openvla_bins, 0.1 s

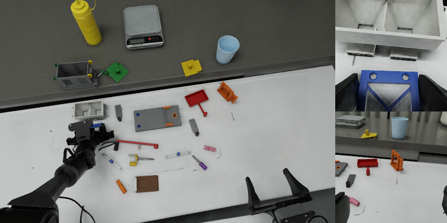R 281 185 611, -20 -81 55, 97 -23 1, 99. L -275 65 820, -12 -38 92, 98 -16 7, 59. Camera 794, 0 -38 -92

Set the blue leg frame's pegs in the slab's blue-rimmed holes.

122 125 125 125 124 122 239 128 128 125 128 128 128 50
